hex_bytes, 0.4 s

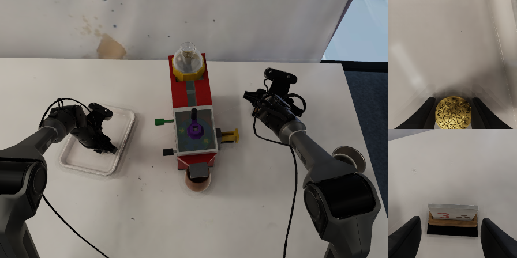R 244 720 521, 25 71 66, 93 2 -37, 54. L -280 837 424, 9 99 14, 87 -1 -49, 33. Camera 854, 1 86 50, 100 -1 0

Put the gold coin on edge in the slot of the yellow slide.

7095993E3AC56E464BD15941AA15C39D9A5F9A0B8A
